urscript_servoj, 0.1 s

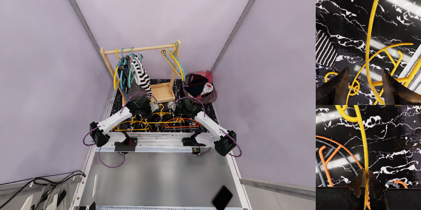R joints 32 63 50 -38 -25 -37, 214 -108 161, 26 67 -69, 96 -25 12, 5. L joints -46 71 65 -54 4 21, 197 111 172, 30 -40 -87, -91 -40 -13, 43. Camera -180 12 952, 52 1 -86, 1 -100 -1
servoj([0.5620, 1.0977, 0.8755, -0.6579, -0.4444, -0.6502]) # right
rq_move(241) # right
servoj([-0.8068, 1.2439, 1.1285, -0.9434, 0.0661, 0.3713]) # left
rq_move(126) # left

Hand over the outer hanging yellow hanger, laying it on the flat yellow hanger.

rq_move(255) # right
servoj([-0.8039, 1.2721, 1.0856, -0.8774, 0.0811, 0.3636]) # left
rq_move(123) # left
